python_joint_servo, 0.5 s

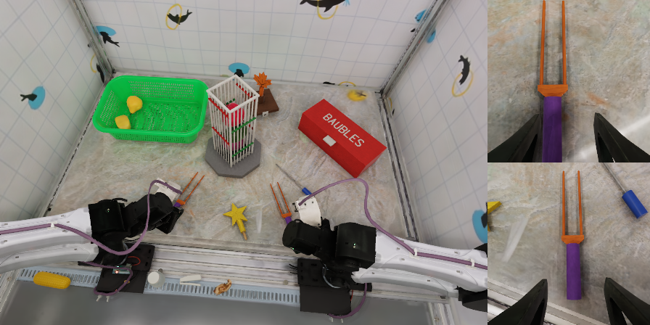R joints 80 32 24 -61 30 54, 107 -196 85, 56 21 -80, 34 -94 0, 44. L joints -63 39 13 -31 -21 -32, 142 164 46, 56 -29 -77, -42 -91 4, 41. Camera -156 -47 829, 52 2 -85, 8 -100 2
right.servo_j([1.402, 0.566, 0.421, -1.064, 0.522, 0.942])
right.gripper.move(0.044)
left.servo_j([-1.101, 0.684, 0.233, -0.534, -0.366, -0.556])
left.gripper.move(0.041)

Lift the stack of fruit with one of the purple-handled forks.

left.servo_j([-1.062, 0.726, 0.160, -0.456, -0.353, -0.527])
left.gripper.move(0.040)
